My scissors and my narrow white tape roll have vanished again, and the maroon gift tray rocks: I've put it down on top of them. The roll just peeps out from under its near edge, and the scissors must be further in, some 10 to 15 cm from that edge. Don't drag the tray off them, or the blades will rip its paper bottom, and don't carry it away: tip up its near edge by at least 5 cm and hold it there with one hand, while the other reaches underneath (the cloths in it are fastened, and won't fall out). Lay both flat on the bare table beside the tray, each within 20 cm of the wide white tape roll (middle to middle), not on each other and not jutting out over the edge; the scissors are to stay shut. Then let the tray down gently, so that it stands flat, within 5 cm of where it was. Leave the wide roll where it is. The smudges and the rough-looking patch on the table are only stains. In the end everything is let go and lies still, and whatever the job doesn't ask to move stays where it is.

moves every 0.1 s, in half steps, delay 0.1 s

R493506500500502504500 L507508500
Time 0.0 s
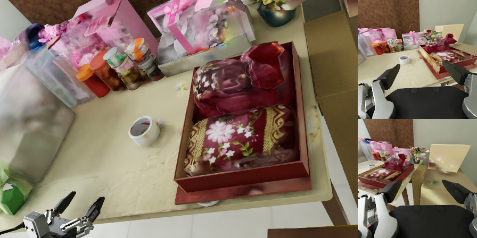C539 R534623332488525596599499512101e523637174 L372626353543523587590499456100e341639200

R487510502497502510500 L515514497496500502500
R470520503492504521492e502492492 L534530494492500502500e475476492
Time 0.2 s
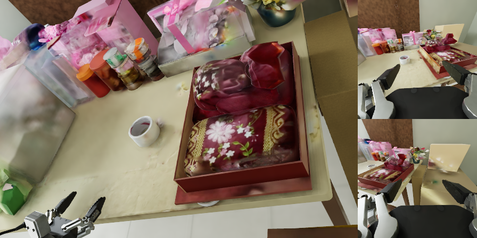C539 R534624332489526596599501511101e523637174 L373628354543524587590499456100e341638200

R459526506492508530492e501492491 L551540493491500504500e467470492
R447538503489508531487 L562554490487502506500
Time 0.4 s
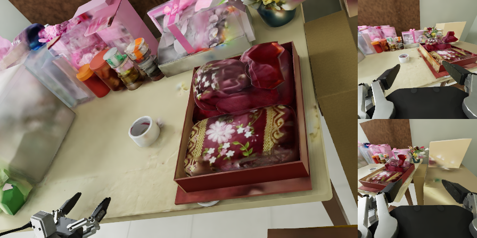C539 R532626332489527596599511508097e522637174 L375631353541527587590499457100e339637199

R449536504490508533491 L563552488487502506500
R465516505495504520495e506492497 L542528492494502503500e472480504
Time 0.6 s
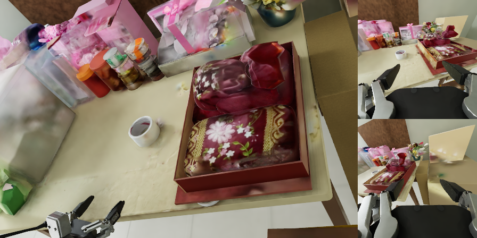C539 R527631333489530595597523504089e521638174 L381637353540532586591499458100e337635199

R466516506495504520492e520484493 L544526493495502501500e463476511
R457532502490506529493 L549546492490502506500
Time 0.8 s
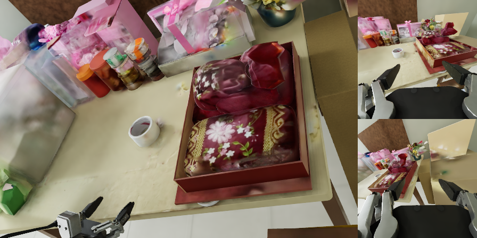C539 R524632333489530595595530501085e520639174 L384639352540534585591499458100e335634200

R466522503492504521495 L543534490492504502500
R466516506495504520492e512494500 L541528494495502501500e471488522
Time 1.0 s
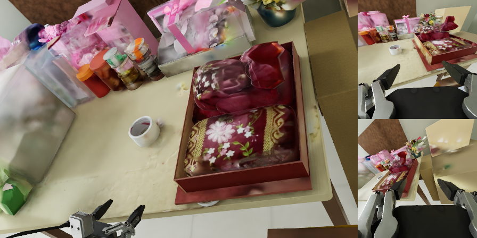C539 R521636334488533594592539498080e519639174 L389644351540538583590499457100e332632202

R459524506493508528493e514492499 L547540495491500504500e464488534
R465526500492502518495 L545530491492502502500
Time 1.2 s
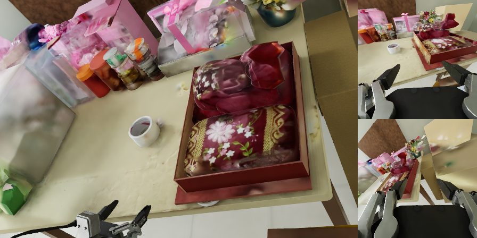C539 R518638334488533593588547494076e520639174 L392647351539540583591499458100e330632204

R466520503493504519493 L544528493494502503500
R462528505492508530494e501502505 L548540493490500506500e475502546
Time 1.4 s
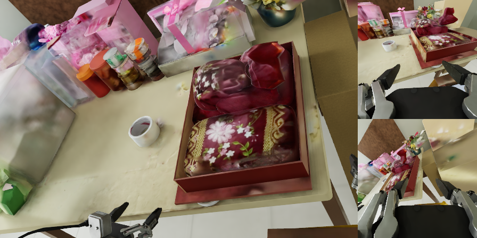C539 R515641334487535593585553492073e520639174 L396651351538543582591499458100e328632207

R465518505496504523495e529484498 L541528494492502502500e463486543
R467526501493504519492 L542530492494504503500
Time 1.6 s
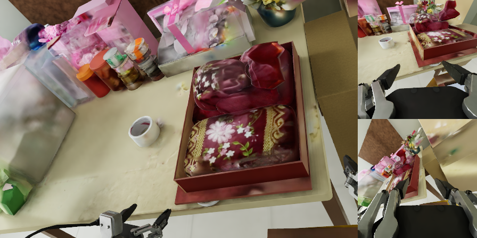C539 R511642335486536592578561488068e519639175 L400655350537547580591499458100e326632211

R460536502488508528493 L548542493491500504500
R469522505492504521500e509502508 L539534493492500502500e486504543
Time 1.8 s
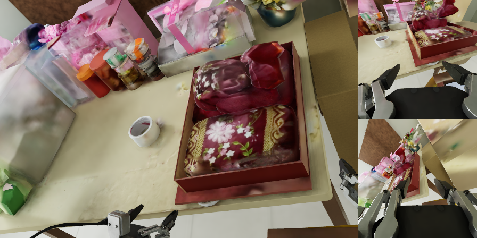C539 R508646335485538591573566484064e521639175 L404658349537549579591499458100e325632214

R468518507495504520493e518498508 L539528497495502501500e479498551
R462534505490508529494 L542540495491502507500
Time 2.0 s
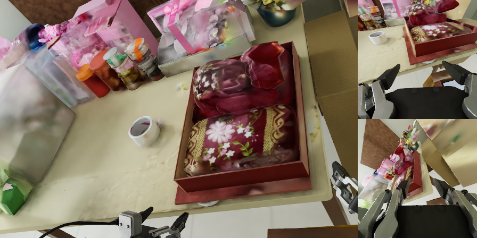C539 R505648336484538591567572482061e520640176 L407661349536552578591499458100e325634219

R450540506489510535490 L542538492491502504500
R452536507489510535493 L532522498495500501500e493504540
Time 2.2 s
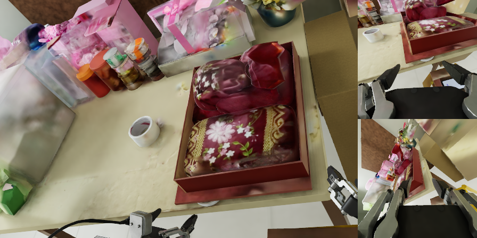C539 R501652336482540590558578477056e518642177 L411665348536555576591499458100e325636223

R449536507489508535490e465522512 L512512500e474484540
R453536509490510536493e471518511 L507502500
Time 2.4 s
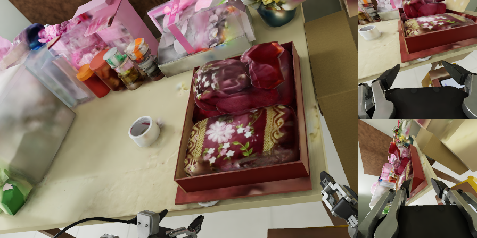C539 R496656337480541589547584471050e513645178 L414667348535556575591499459100e325636226

R452538507489510535490
R453540505489508535493 Le470472527
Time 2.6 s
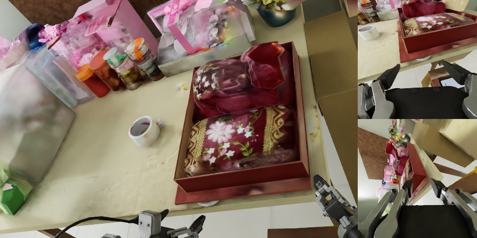C539 R491659337478542588534588467044e510647179 L414667348535557575591499458100e323635229

R454534508490508533490 Le461464535
R462534505490508529493e501506510
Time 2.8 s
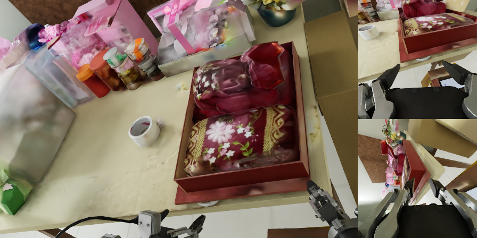C539 R486663338476542587522590463039e506648180 L414667348535557575591499459100e320633231

R469524505492506521500e527500509
R476522502494504515494 Le477474523
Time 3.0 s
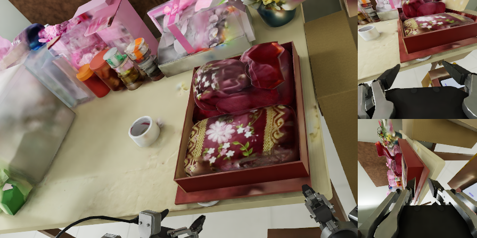C539 R483666339474542587511591459034e505649181 L414667348535557575591499458100e318631233

R476518502495504516495 Le470466531
R480516502496504514500e515500506
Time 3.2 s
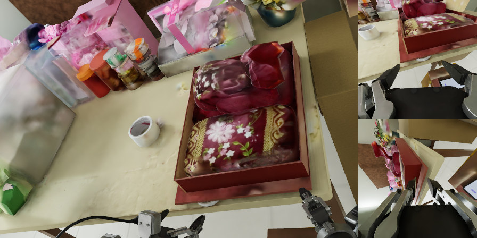C539 R480668339473543586506590457031e506649182 L414667348535556575591499459100e316629235

R485514503497502510500e530498508
R486512501496500507500 Le484478519
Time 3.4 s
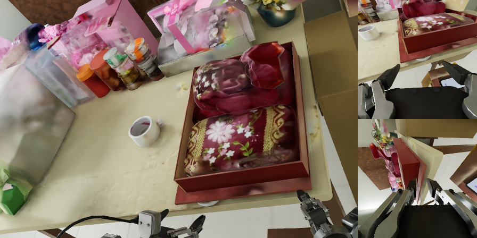C539 R479669339473542586501590456029e507649182 L414667348535557575591499458100e315627237

R488508500498502508500 Le480474523
R490508501498502508500e516498505
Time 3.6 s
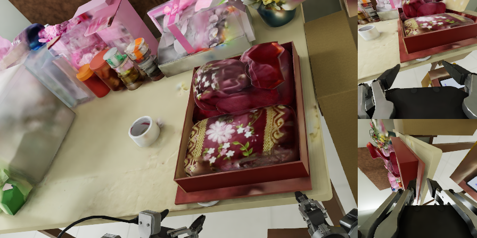C539 R477670339472543586499589455029e508649183 L414667348535556575591499458100e314625239

R487512502498502508500e524498507
R487510502497500505500
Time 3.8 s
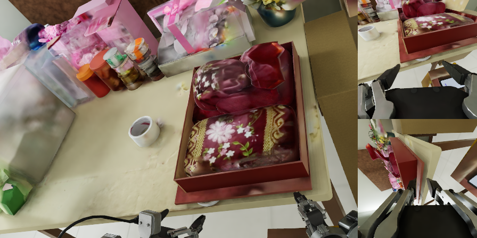C539 R476671339472542586495589455029e509649183 L414667348535557575591499458100e313624240

R491506499 Le488484512
Le488484512
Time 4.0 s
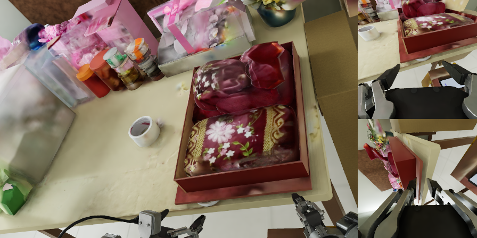C539 R475672339471543586494588454029e510649184 L414667348535557575591499458100e313624241

hold
hold
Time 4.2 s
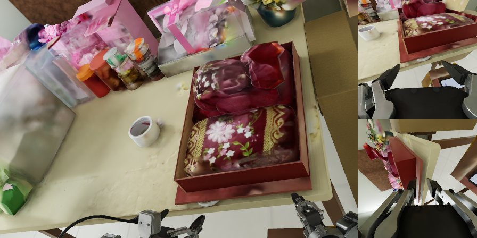C539 R475672339471543586494588454029e510649184 L414667348535557575591499458100e312623242

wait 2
R497506510
R494510518
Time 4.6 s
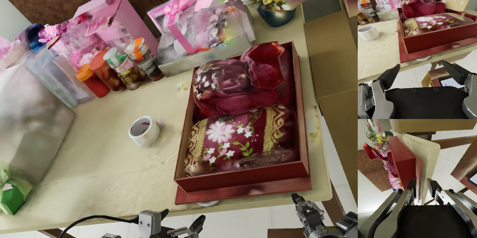C539 R475672340471543585494588454029e510650184 L414667348535557575591499458100e312622242

R492512530500502500500
R490514536e512518539
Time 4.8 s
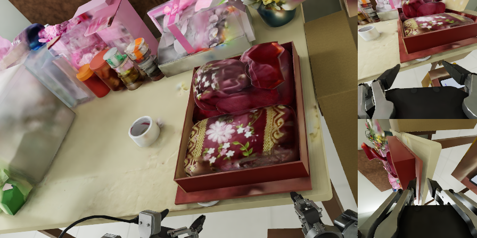C539 R474673342471543585494588453029e510651187 L414667348535557575591499458100e312622242

R489508535e521514540
R492504530
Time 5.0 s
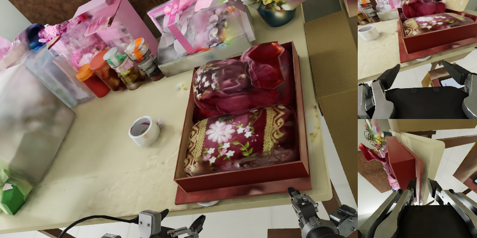C539 R474675345472543586493588453029e510653190 L414667348535557575591499458100e312622242

R492502525
R492502525
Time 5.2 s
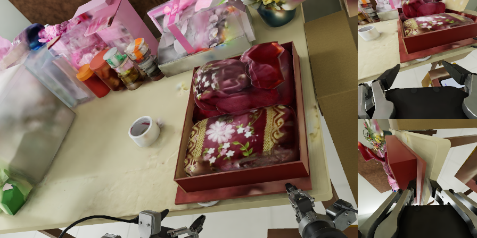C539 R473675348471543586493588453029e511654194 L414667348535557575591499458100e312622242

R493502519e515506525
R495500516e520502521
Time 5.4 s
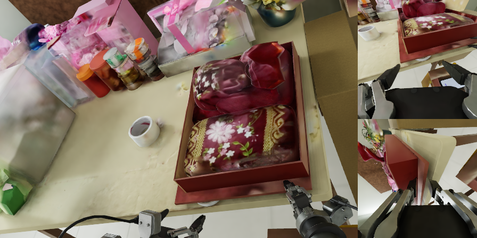C539 R472675350471543586493588453029e511655196 L414667348535557575591499458100e312622242

R498500508500500500471
R498500503502500501471
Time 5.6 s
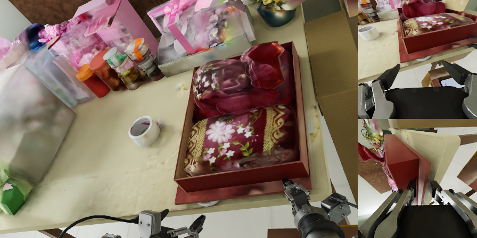C539 R472675352472543586493588453024e513655198 L414667348535557575591499458100e312622242

R500500500500500500482
R500498500500500500486
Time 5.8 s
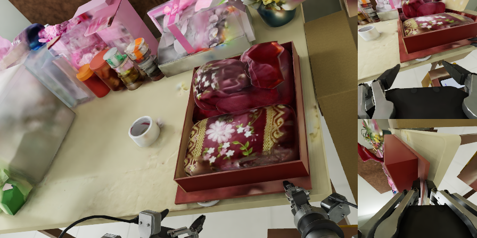C539 R472676352471543586493588453014e513655198 L414667348535557575591499458100e312622242

R500496500500500500486
R500496500500500500486
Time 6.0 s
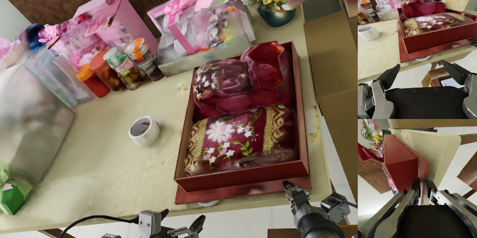C539 R472676352471543586493588453015e513655199 L414667348535557575591499458100e312622242

R500490500
R500484500
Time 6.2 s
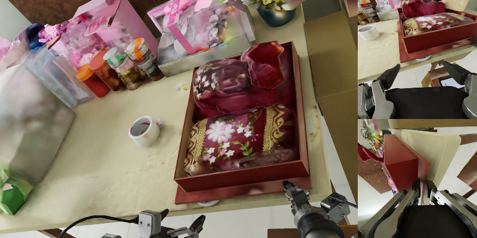C539 R472676352472543585493588453015e513655199 L414667348535557575591499458100e312622242

R501466503
R501450505
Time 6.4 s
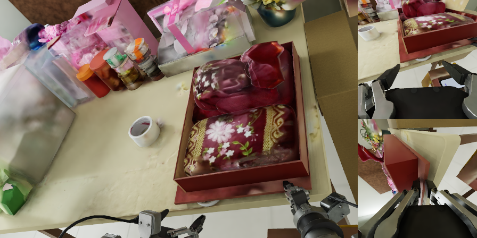C539 R471675352472544585493587452015e513656199 L414667348535557575591499458100e312622242

R503430511503500502490e516502524
R504416514505500503490e518504532
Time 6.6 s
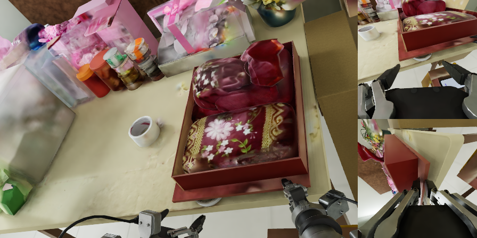C539 R472671352471545584492587451014e514656201 L414667348535557575591499458100e312622242

R503408518506500501490
R502406520505500503490
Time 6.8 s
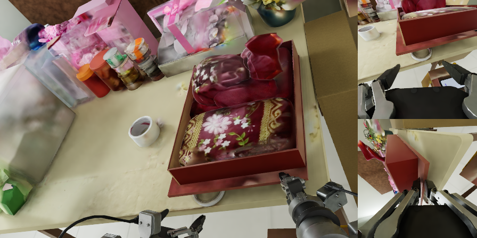C539 R472665353471545584492586451014e515656204 L414667348535557575591499458100e312622242

R504406521507500504490
R505406524507502504490
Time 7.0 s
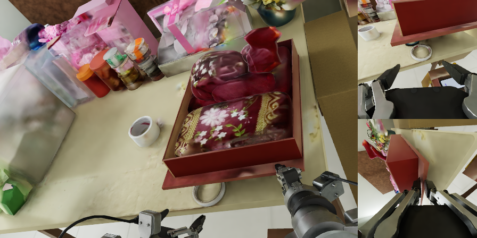C539 R472658354471545584491586450013e516657208 L414667348535557575591499458100e312622242

R506412525
R507410527
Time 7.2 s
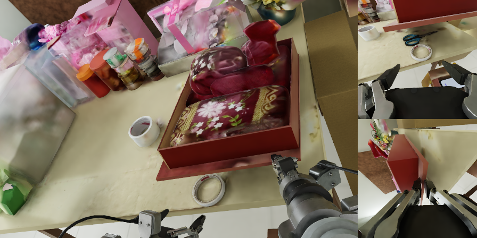C539 R473651356471545584490586450012e516658214 L414667348535557575591499458100e312622242

R508412530505500503490e515502576
R508412530e517498582
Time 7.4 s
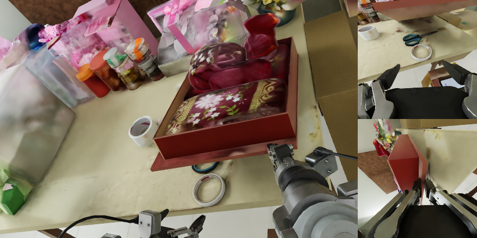C539 R473644358470545584489586450011e517659221 L414667348535557575591499458100e312622242

R509420528
R509428528504502500491
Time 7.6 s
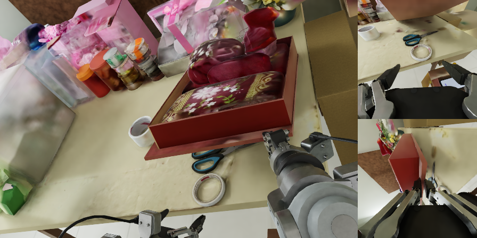C539 R474637361470545584488586450010e518659228 L414667348535557575591499458100e312622242

R507442523
R505454519505500503491
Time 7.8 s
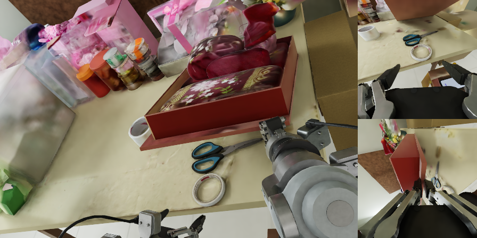C539 R475632363470545584488586450010e519658234 L414667348535557575591499458100e312622242

R503470511e518490525
R502478508e522490518
